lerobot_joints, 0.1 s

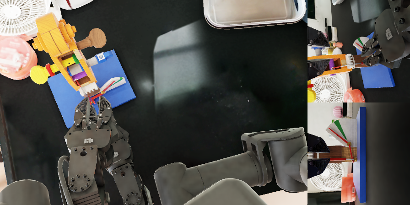R joints -13 -15 74 -110 152 -10 82, 376 68 89, 97 -4 -26, 4 100 0, 13. L joints -94 56 -108 -152 -68 -5 -74, 358 53 217, 70 -27 -67, 37 93 2, 25. Camera 190 1 928, 16 -8 -98, -46 -89 0
{"right_j1.pos": -13.1, "right_j2.pos": -14.7, "right_j3.pos": 73.8, "right_j4.pos": -109.9, "right_j5.pos": 152.5, "right_j6.pos": -10.2, "right_j7.pos": 82.2, "right_grip.pos": 12, "left_j1.pos": -94.1, "left_j2.pos": 56.2, "left_j3.pos": -107.8, "left_j4.pos": -152.4, "left_j5.pos": -67.8, "left_j6.pos": -4.9, "left_j7.pos": -73.8, "left_grip.pos": 23}

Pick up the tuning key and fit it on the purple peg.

{"right_j1.pos": -12.2, "right_j2.pos": -15.0, "right_j3.pos": 75.0, "right_j4.pos": -111.3, "right_j5.pos": 153.1, "right_j6.pos": -10.6, "right_j7.pos": 83.0, "right_grip.pos": 12, "left_j1.pos": -94.1, "left_j2.pos": 62.7, "left_j3.pos": -107.7, "left_j4.pos": -153.6, "left_j5.pos": -65.0, "left_j6.pos": -9.3, "left_j7.pos": -70.7, "left_grip.pos": 23}
